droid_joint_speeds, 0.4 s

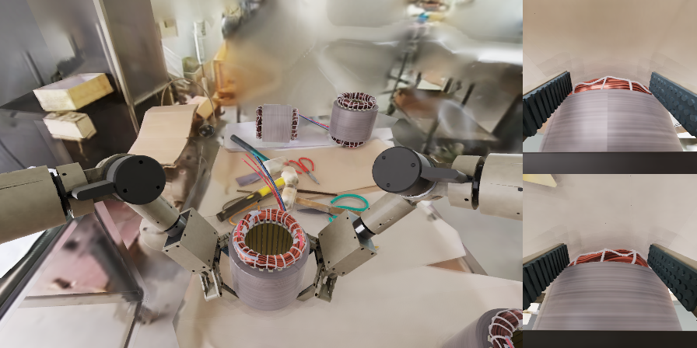R joints 36 95 148 41 144 -49 -66, 663 -79 15, -1 53 -85, -100 -1 0, 76. L joints -52 97 26 -44 -143 59 -127, 662 46 14, -1 -52 -85, 100 0 -1, 76. Base. Camera 379 -1 504, 80 0 -60, 1 -100 1

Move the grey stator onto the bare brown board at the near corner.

[0.04, -0.01, 0.01, 0.02, 0.00, -0.02, 0.01, 0.00, -0.03, -0.02, -0.01, -0.02, 0.00, 0.01, -0.02, 0.00, 0.000, 0.000, 0.000]
